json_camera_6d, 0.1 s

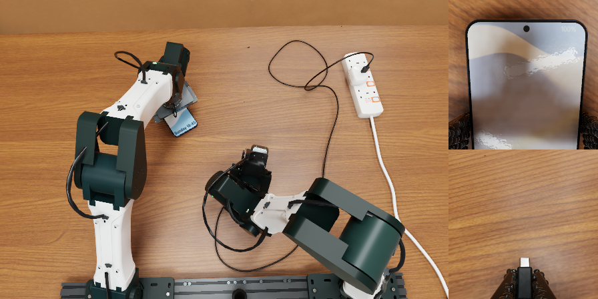R 77 31 817, 19 -60 78, 98 20 -8, 10. L -151 -122 873, -14 12 98, 84 -51 18, 76. Camera 789, 0 -35 -94
{"right": {"position": [0.077, 0.031, 0.817], "rotation": [0.111, -0.777, -0.620, 0.976, 0.202, -0.078], "gripper": 0.010}, "left": {"position": [-0.151, -0.122, 0.873], "rotation": [-0.522, -0.853, 0.027, 0.841, -0.509, 0.182], "gripper": 0.076}}

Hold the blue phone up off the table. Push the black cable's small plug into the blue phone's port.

{"right": {"position": [0.070, 0.014, 0.785], "rotation": [0.172, -0.741, -0.649, 0.973, 0.229, -0.004], "gripper": 0.000}, "left": {"position": [-0.149, -0.129, 0.856], "rotation": [-0.524, -0.852, 0.007, 0.841, -0.517, 0.161], "gripper": 0.035}}
